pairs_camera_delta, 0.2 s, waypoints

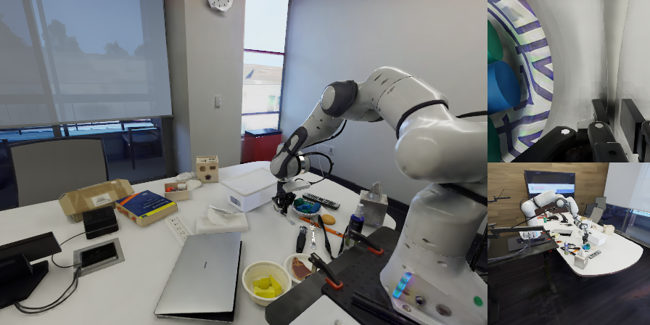R 201 244 1190, 2 97 26, -90 13 -41, 17. Camera 657, 3 -94 -35

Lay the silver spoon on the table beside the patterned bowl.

position x=+1 y=-3 z=+3 rotation rx=+0.0 ry=-0.7 rz=+0.1 grip=+5
